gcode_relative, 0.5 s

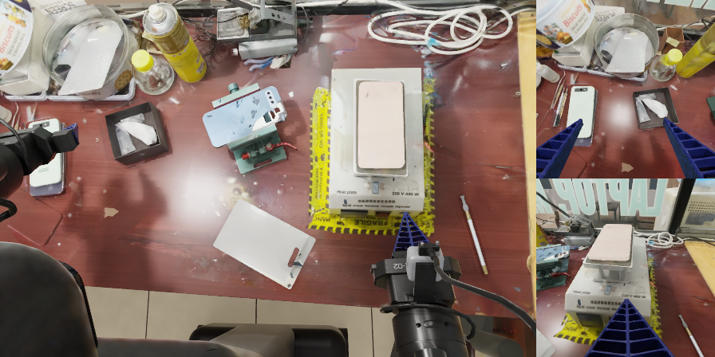R 237 -333 162, 94 5 -34, 6 -100 2, 0. L 385 271 216, 66 9 -75, 14 -99 0, 103. Camera 134 -203 883, 23 12 -97, 1 -99 -13

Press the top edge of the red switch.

T1 G91 G1 X-2.6 Y20.3 Z-90.5 A1.0 B-0.8 C-5.0 S0.0
T2 G91 G1 X0.0 Y0.0 Z0.0 A0.0 B0.0 C0.0 S102.9
